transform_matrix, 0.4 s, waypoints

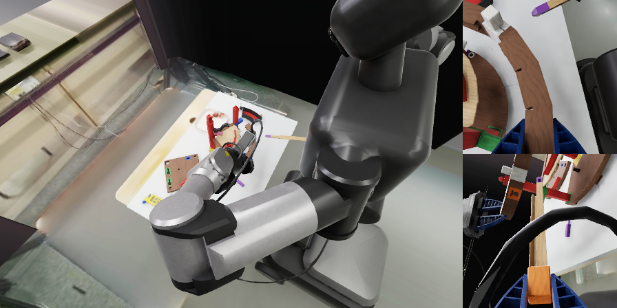R 43 -168 182, 74 64 -20, 6 -36 -93, 19. L 245 50 203, -11 -68 -73, -99 15 1, 22. Camera 104 436 910, 24 -45 -86, -88 -47 0
right matrix: 0.666 0.062 0.743 0.043 -0.679 -0.362 0.639 -0.168 0.308 -0.930 -0.199 0.182; gripper: 0.019
left matrix: -0.099 -0.989 -0.114 0.245 -0.720 0.150 -0.677 0.050 0.687 0.015 -0.727 0.203; gripper: 0.022

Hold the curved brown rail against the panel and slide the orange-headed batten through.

right matrix: 0.717 0.029 0.697 0.036 -0.686 -0.149 0.712 -0.163 0.124 -0.988 -0.087 0.197; gripper: 0.000
left matrix: -0.080 -0.993 -0.091 0.245 -0.720 0.120 -0.683 0.017 0.689 0.011 -0.724 0.208; gripper: 0.000
